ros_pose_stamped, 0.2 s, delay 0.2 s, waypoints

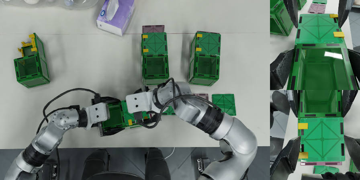R 248 -20 95, -13 56 -82, 97 24 1, 70. L 233 32 79, 20 -86 -47, -97 -23 -1, 81. Camera 123 -20 860, 24 1 -97, 4 -100 0
right_pose: {position: {x: 0.2484, y: -0.0198, z: 0.0951}, orientation: {x: -0.585, y: -0.753, z: -0.189, w: 0.234}}
right_gripper: {position: 0.0702}
left_pose: {position: {x: 0.2334, y: 0.0318, z: 0.0788}, orientation: {x: 0.670, y: -0.536, z: 0.404, w: 0.317}}
left_gripper: {position: 0.0813}

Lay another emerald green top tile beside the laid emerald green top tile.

right_pose: {position: {x: 0.2550, y: -0.0194, z: 0.0955}, orientation: {x: -0.585, y: -0.754, z: -0.202, w: 0.222}}
right_gripper: {position: 0.0592}
left_pose: {position: {x: 0.2361, y: 0.0423, z: 0.0665}, orientation: {x: 0.695, y: -0.517, z: 0.392, w: 0.309}}
left_gripper: {position: 0.0662}
